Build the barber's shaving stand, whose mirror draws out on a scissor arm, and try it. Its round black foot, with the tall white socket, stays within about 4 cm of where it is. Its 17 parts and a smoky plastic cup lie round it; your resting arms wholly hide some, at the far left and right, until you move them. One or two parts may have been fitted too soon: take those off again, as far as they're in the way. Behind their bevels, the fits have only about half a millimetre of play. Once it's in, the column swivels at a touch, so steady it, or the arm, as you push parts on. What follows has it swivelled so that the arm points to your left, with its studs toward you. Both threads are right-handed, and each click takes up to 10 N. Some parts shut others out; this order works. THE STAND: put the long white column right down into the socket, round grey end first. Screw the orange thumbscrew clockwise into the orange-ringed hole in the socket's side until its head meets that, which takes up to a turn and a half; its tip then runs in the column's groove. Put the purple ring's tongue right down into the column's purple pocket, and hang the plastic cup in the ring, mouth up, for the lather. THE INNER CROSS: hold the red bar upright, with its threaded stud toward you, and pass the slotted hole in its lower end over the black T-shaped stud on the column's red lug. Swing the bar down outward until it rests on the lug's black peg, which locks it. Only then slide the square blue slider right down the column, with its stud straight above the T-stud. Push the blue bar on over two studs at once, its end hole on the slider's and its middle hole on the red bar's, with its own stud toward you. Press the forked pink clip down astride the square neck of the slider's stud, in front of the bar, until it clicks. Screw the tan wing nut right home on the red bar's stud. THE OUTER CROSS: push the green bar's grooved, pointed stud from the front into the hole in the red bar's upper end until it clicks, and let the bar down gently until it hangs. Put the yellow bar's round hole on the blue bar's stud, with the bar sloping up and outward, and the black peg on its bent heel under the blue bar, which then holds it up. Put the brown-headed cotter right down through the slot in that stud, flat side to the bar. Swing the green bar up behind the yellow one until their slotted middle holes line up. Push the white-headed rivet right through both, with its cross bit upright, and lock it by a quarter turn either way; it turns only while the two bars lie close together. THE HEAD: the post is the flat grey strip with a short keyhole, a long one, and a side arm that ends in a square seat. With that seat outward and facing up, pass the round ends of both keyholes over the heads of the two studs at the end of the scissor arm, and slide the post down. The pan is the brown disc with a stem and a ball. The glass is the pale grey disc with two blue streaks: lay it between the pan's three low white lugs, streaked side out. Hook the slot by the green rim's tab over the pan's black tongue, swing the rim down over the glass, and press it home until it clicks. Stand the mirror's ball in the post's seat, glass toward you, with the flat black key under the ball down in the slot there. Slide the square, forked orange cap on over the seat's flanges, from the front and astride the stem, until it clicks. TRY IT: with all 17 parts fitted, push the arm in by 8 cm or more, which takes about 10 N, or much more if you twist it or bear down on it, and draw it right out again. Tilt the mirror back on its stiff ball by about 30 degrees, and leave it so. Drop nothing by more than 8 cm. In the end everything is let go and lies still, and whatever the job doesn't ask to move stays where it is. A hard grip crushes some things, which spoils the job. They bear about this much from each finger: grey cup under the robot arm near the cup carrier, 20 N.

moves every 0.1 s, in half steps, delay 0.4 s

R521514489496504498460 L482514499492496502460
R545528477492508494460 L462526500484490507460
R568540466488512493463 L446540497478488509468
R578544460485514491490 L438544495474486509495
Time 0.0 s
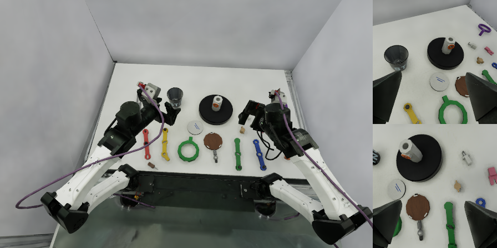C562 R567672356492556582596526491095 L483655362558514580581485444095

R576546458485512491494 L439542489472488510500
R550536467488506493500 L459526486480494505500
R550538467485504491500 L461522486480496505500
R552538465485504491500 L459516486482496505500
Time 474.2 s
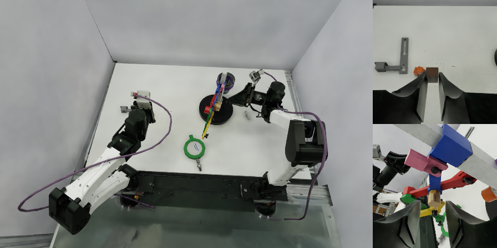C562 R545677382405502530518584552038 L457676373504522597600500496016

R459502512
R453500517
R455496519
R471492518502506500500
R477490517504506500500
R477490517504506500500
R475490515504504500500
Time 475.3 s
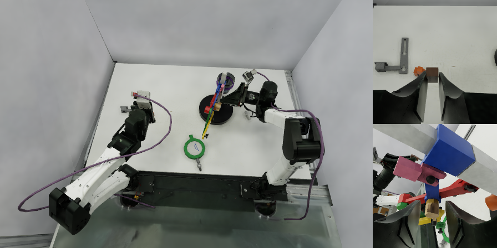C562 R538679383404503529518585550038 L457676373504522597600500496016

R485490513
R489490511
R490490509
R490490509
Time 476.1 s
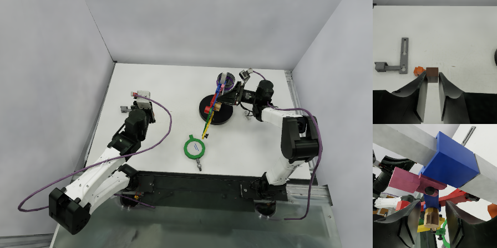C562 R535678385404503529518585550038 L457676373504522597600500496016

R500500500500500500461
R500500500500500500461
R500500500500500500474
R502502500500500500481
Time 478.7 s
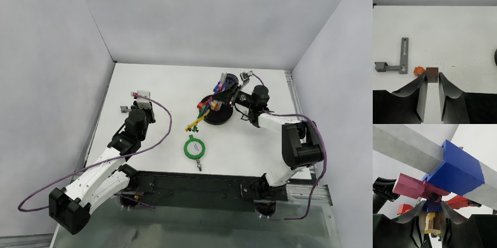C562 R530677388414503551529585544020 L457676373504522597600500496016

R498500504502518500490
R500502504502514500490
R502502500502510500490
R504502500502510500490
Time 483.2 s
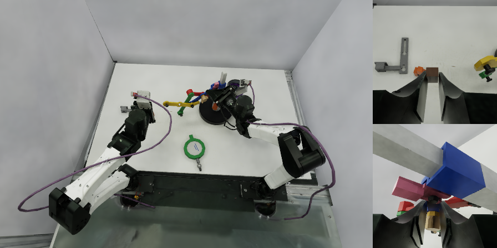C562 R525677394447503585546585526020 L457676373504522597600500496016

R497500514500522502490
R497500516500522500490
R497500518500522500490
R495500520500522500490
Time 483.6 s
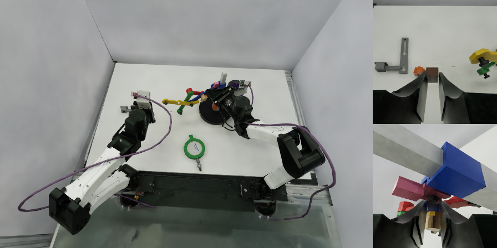C562 R525677395452503587548585524020 L457676373504522597600500496016

R495502522500520500490
R495502522500520500490
R495502524500518500490
R495502522500516498490
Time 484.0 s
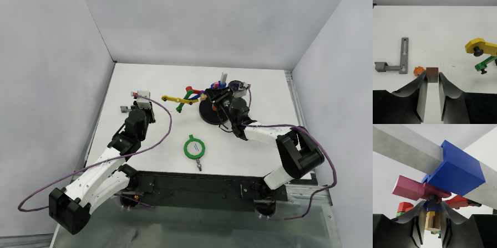C562 R525677395461502592549585518020 L457676373504522597600500496016

R495500522500514498490
R495502520500510498490
R495502520500508498490
R495502518500506498490
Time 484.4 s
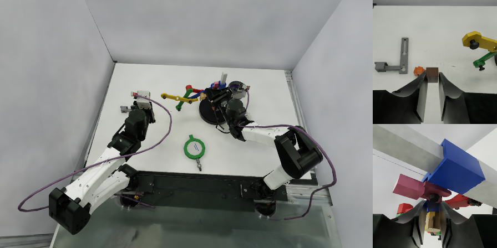C562 R524677396469502595550585515020 L457676373504522597600500496016

R495500518
R497500516
R499500510
R498500504
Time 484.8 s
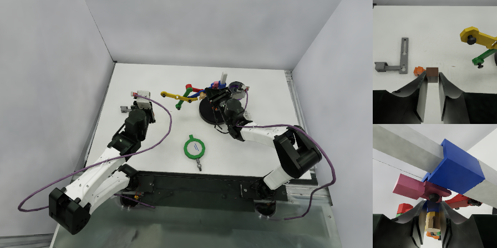C562 R524677397472502596551585513020 L457676373504522597600500496016

hold
hold
hold
L524502505500500496490
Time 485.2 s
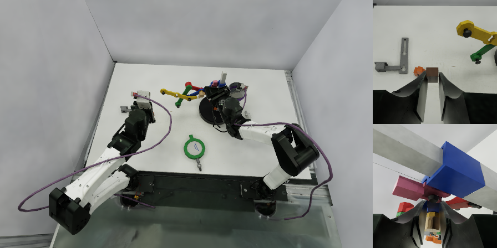C562 R524677399474503597552585512020 L457676373504522597600500496016

L549504509500498492490
L573504516499494488490
L587500521501492484490
L586482525505486478490
L582470526511482473490
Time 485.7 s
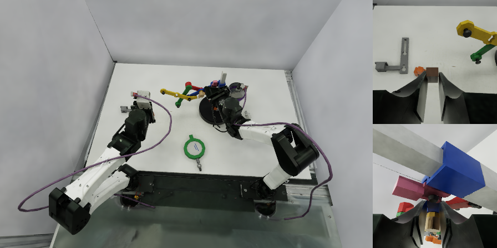C562 R524677399474503597552585511020 L458676373504522597600500496015

L582462526512480471490
L582466528510480471490
L584474527506480472490
L584478525507480474490
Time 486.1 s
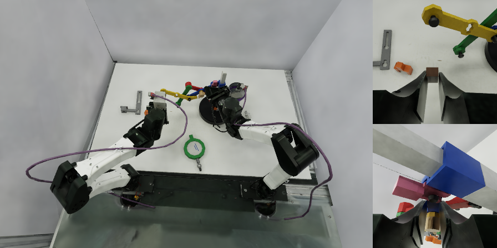C562 R524677399474503597552585511020 L472683375505529596600500495015

L583480523507482474490
L581484520505484476490
L571486518505484478490
L561484515503486480490
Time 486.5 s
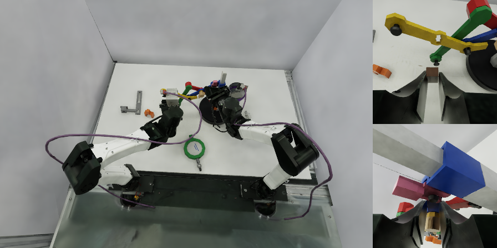C562 R524677399474503597552585511020 L486682378502527596600492500016

L537488508503488486490
L521490515501490490490
L511494519502490494490
L513492523500492496490
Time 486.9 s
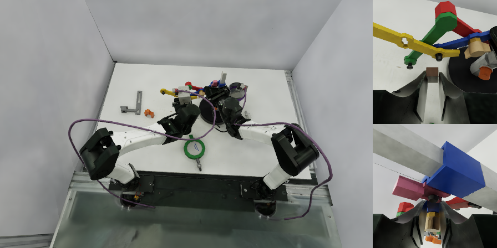C562 R524677399474503597552585511020 L500682382500526596598483505016

L509494520500494496490
L503492518500494496490
L495492520
L493492524
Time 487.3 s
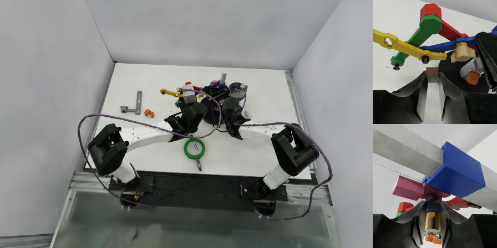C562 R524677399474503597552585511020 L505682384499526597597478507016

L493494526
L497494524
L503492518
L505490514
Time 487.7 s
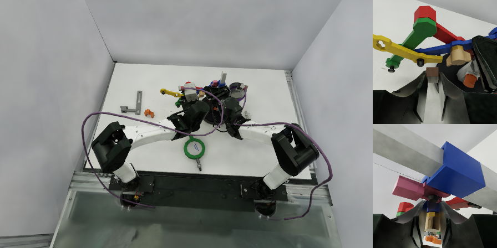C562 R524677399474503597552585511020 L506681386498526597597477509016

L505490510
L504490508
L504490508
L502490508
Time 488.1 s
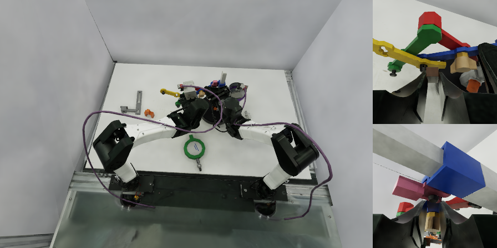C562 R524677399474503597552585511020 L505682388496526596597477511016

L502492506
L500496504
hold
hold
hold
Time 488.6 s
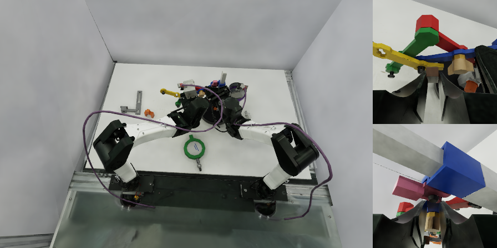C562 R524677399474503597552585511020 L505681389496526597596476510016

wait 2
L498502504
L497502510500498504490
L497500516
L497500518502498502490
L497498516
L499496514
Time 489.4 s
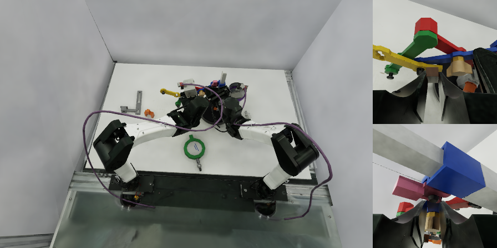C562 R524677399474503597552585511020 L505681390496526597596475510016

L501494512
L503494512
L503494514
L503494510
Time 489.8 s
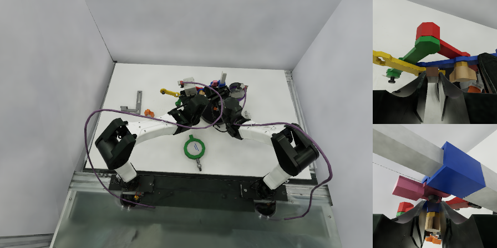C562 R524677399474503597552585511020 L504681392495526596597478511016

L502492508
L502492504
L504492504
L502492504
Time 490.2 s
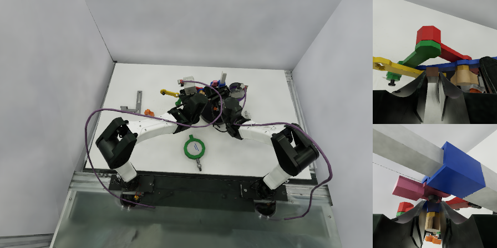C562 R524677399474503597552585512020 L504682394495526596597478511016

L502492504
L502492504
L502494502
L502494502
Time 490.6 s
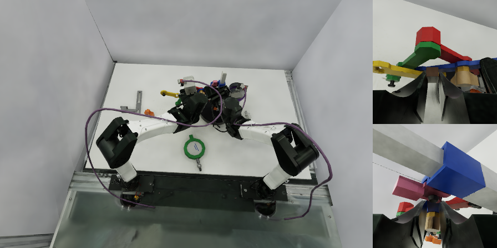C562 R524677399474503597552585512020 L504682394495526596597478511016

L500496502
L500496500
L500496500
hold
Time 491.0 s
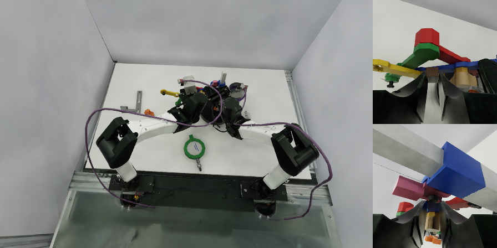C562 R524677399474503597552585512020 L505681394495526597597477511016

L500494498
L500492494
L498484492
L496474492
L494470492500500506490
L490468493501500510490
L487472491499500516490
L485478491499498520490
L483482491499498524490
L481486491500498528490
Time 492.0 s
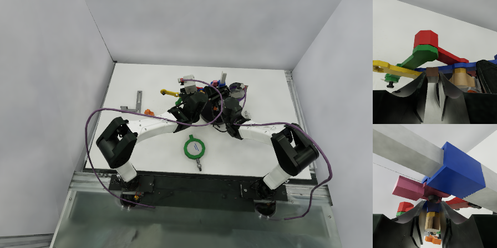C562 R524677399474503597552584511020 L505680394495526597597478511016

L479494489498496530490
L477498489496494532490
L481504489495496526490
L483512489495496522490
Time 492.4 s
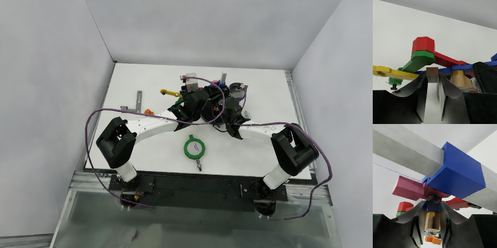C562 R524677399474503597552584511020 L505678395495525597598483509016

L485520487493498518490
L489520487493498514490
L489522487493498512490
L489520487493498512490
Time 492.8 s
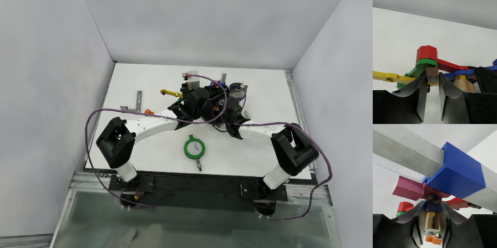C562 R524677399474503597552584511020 L503675395492523597599491510016

L491518488495498510490
L493516490496498508490
L498510492
L502508494
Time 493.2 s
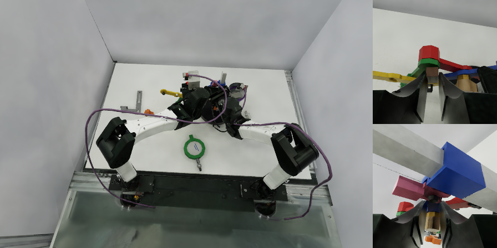C562 R524677399474503597552584511020 L502675395491523597599495511016

L500508496
L500508498
L500508500
L500508500
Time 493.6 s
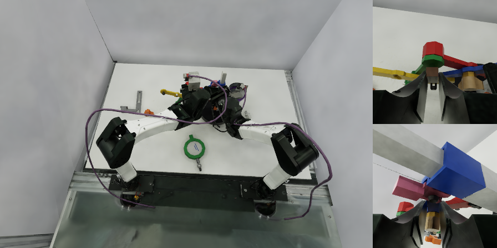C562 R524677399474503597552584511020 L501676394489524596599498512016

L500508500
L500506500
hold
hold
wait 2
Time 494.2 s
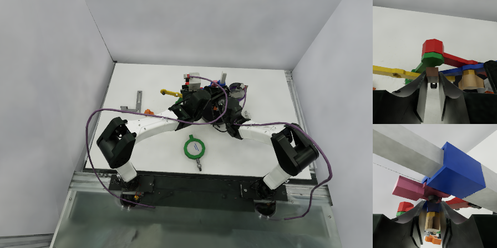C562 R524677399474503597552584511020 L501677394488525596599499512016

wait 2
L504502500500502500490
L504506500
L504508500
L504506500
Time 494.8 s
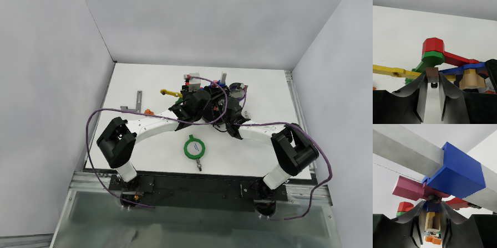C562 R524677399474503597552584511020 L501677394488525596599499512016

L504502500
L504500500
L504498500
L504500500
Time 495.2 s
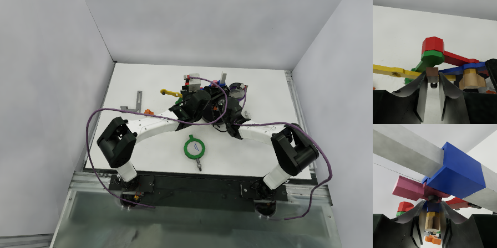C562 R524677399474503597552584511020 L501678394488525596599499512016

hold
L504502500
L504504500
L504508498
L502510498
L502508498
L500506500
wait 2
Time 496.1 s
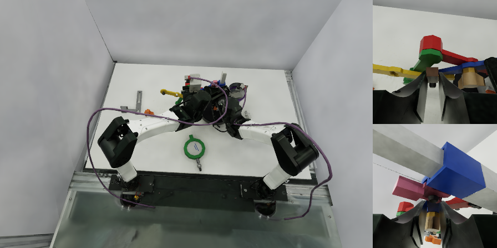C562 R524677399474503597552584511020 L502679394489525596599500512016

hold
L502504500
L500508500
L502514500
L502518500
L502522500
L504524500
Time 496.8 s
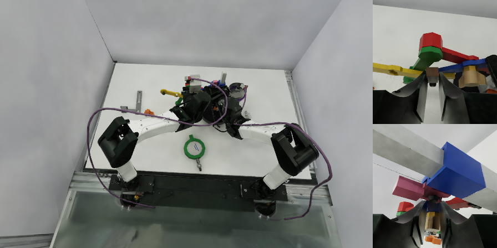C562 R524677399474503597552584511020 L502680394489525596599500511016

L504522500
L502520500498504500490
L502514500
L502514498496504502490
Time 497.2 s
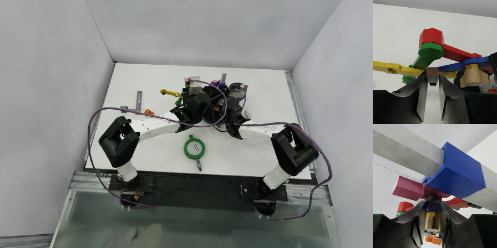C562 R524677399474503597552584511020 L502682394488525596599500512016

L502516496494504504490
L500522496492504506490
L500522496492504506490
L500522496492504506490
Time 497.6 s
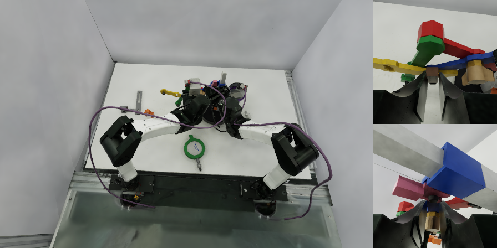C562 R524677399474503597552584511020 L502684394489524596599500512016

L500520496492504506490
L500522496492504506490
L500520496494504506490
L498520496494502506490
L498520496494502506490
L498520496494502504490
L498518496494502504490
R500500500500500500520 L500510498496502502490
R502500500500500500520 L500502500500500502490
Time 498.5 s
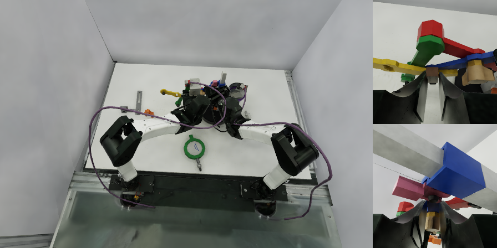C562 R524677399474503597552584511020 L502684394489524596599500512016

R502500500500500500518
R506500502
R512500497500506500500
R514500493500508500500
R517500485500508500500 L500502500500500500526
R517492477502506502500 L500502500500500500526
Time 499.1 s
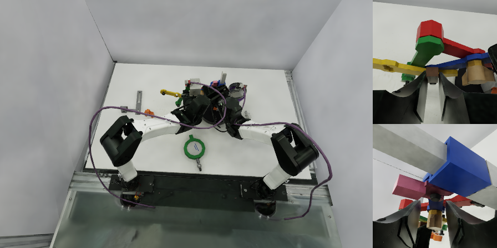C562 R522677398471503596552584513038 L502685394489524596599500511016

R524486459504508502500 L500500500500500500523
R527482442504508504500 L500478504506498494500
R530482432504508504500 L504452498511496487500
R531480436504510504500 L505450490511496487500
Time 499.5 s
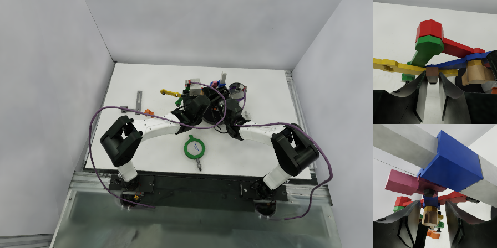C562 R523679397471505596553584512038 L502686394489526596599502510027

R528484458504510504500 L505450490511496487500
R521494483502510502500 L503446478511494487500
R516504499498510500500 L496444472511492487500
R512508505498510500500 L493446474511492487500
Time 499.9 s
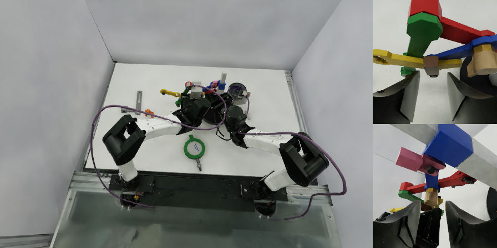C562 R525678387470504595552584513038 L502691393490529595599507509040

R512506505498510500500 L491448474511490487500
R512506505498508500500 L487456477509490489500
R510506503498508500500 L485462477509490489500
R508506504498508500500 L487464477508490492500
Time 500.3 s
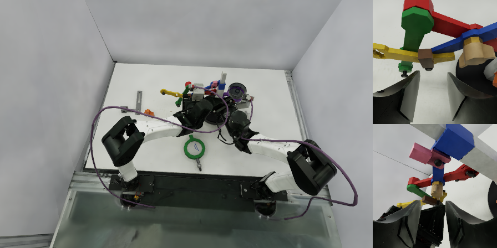C562 R527676383470501595551585515038 L504689389492529595600506507040

R506506502 L485464479507490490500
R504504502 L485462481509490489500
R502506500 L487460481509490489500
R500504500 L485462485509490489500
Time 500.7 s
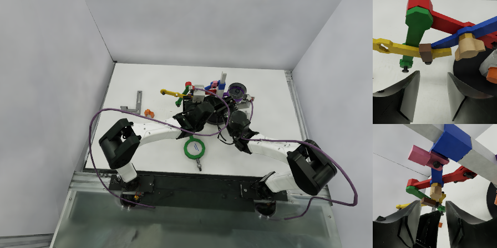C562 R527676383472501596552585514038 L505687386492528596600505507040

R498504500 L485466491509490489500
L486468497507490490500
L486468499507490490500
L486468499508490492500
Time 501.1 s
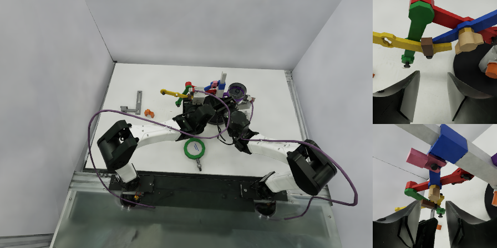C562 R528677383475502597552585512038 L505686383492528596600505507040

L488466501509492489500
L490468501509492489500
L494474502508496492500
L500486502504498496500
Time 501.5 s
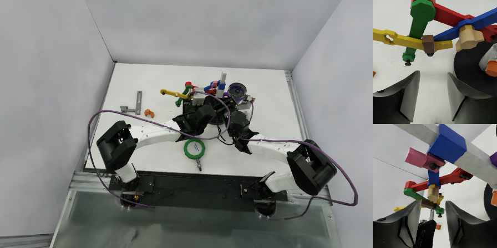C562 R528677383475502597552585512038 L504686382491528596600505508040

L504496502
L504502502
L506502502
L506502502
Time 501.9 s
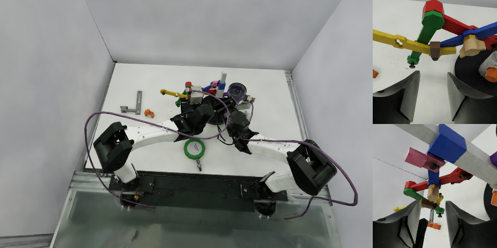C562 R528677383475502597552585512038 L502682382489525596599501511040

L504502502
L504502502
L504504502
L504504502
L504504502
L504504502
L504504500
L504504502
L504502500
L502500500
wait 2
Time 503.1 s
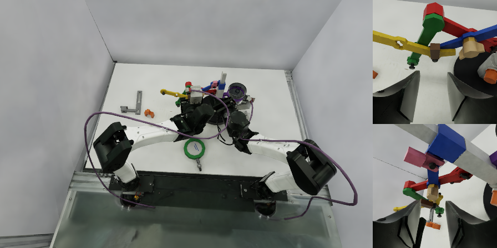C562 R528677383475502597552585511038 L503682382489524596599500512040

hold
L496492492496504504511
L491488484491508513511
L480480473481514523508
L470472462474518532500
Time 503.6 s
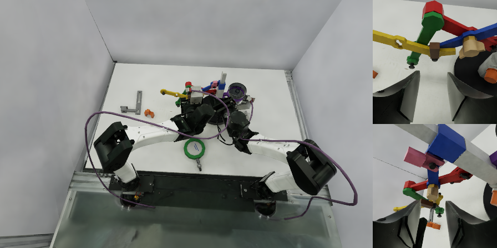C562 R528677383475502597552585511038 L503682382489525596599501512040

L462468458470522538500
L456472456466524542500
L452486459465526546500
L450498461461528550500
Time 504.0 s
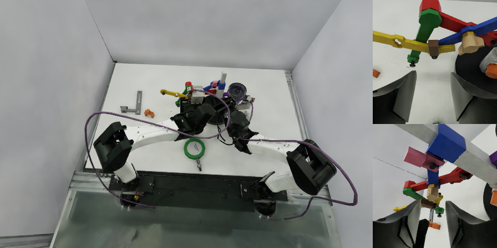C562 R528677383475502597552585511038 L503682381491529595599506508050

L444504461459532548500
L440502461458532544500
L434502466458534538500
L436500466460534536500
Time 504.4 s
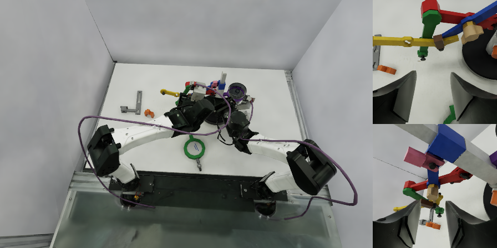C562 R528677383475502597552585511038 L500677376496540592597522495050

L438504467458536534500
L442508469458538532500
L442512469458542528500
L442514467457544522500
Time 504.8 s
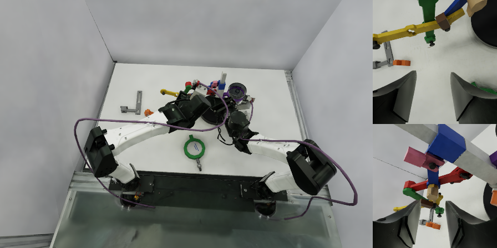C562 R528677383475502597552585511038 L495677372500556583590537475050

L442514465457546518500
L446510465457548514500
L450512469458550508500
L454514468458550504500
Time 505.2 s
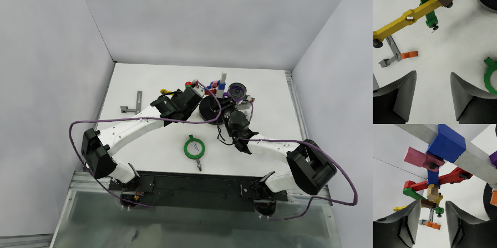C562 R528677383475502597552585511038 L488679369504571570578542453050

R488488493501502490510 L456516468460552498500
R475476485503504482510 L462514468462554492500
R455464480506508470508 L466514472463556484500
R449454481510514457500 L470514472463556480500
